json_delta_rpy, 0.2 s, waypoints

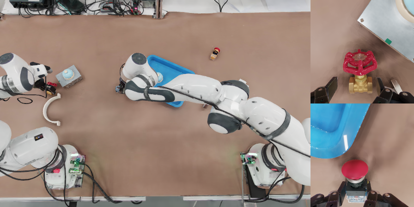R 403 251 22, 0 42 -91, -100 0 0, 36. L 392 687 18, 0 0 -100, -29 -96 0, 67. Camera -70 35 1045, 35 0 -94, 0 -100 0

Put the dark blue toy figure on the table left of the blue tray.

{"right": {"position": {"x": -1.8, "y": -0.1, "z": 0.1}, "rotation": {"roll": 0.1, "pitch": 0.1, "yaw": 0.5}, "grip": 0.00}, "left": {"position": {"x": -1.7, "y": -2.2, "z": -0.9}, "rotation": {"roll": -0.1, "pitch": 0.1, "yaw": 0.0}}}
